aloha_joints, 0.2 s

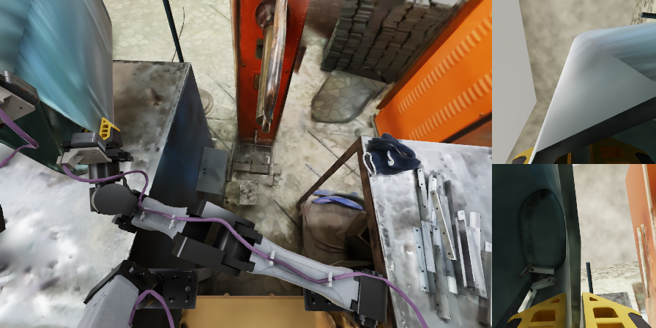R joints 72 170 136 77 57 -28, 330 331 194, 92 11 38, 19 -97 -16, 6. L joints 47 58 45 20 39 82, 304 403 369, 99 13 9, 10 -6 -99, 9. Camera 57 5 560, 43 1 -90, 1 -100 -1
[0.815, 1.019, 0.783, 0.348, 0.688, 1.428, 0.09, 1.253, 2.962, 2.382, 1.345, 0.993, -0.496, 0.06]

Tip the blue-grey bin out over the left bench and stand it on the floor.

[0.820, 0.982, 0.782, 0.443, 0.737, 1.405, 0.00, 1.238, 2.942, 2.412, 1.392, 0.950, -0.544, 0.00]
